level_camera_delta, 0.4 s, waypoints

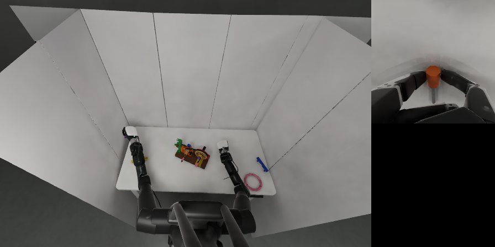R 329 1189 674, 25 97 6, -22 -1 98, 18, tips -7 130 175, -5 170 176, -9 119 109, -35 125 113, -59 129 105. L -444 1038 729, -56 79 24, -8 -33 94, 19, tips 7 129 179, 7 171 178, 12 121 112, 39 124 115, 64 129 106. Camera 1200, 1 77 64, 100 -1 0

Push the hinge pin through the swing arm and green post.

R501485500500500500482t500500500m500500500r500500500 L500500500500500500481t500499500i500500500
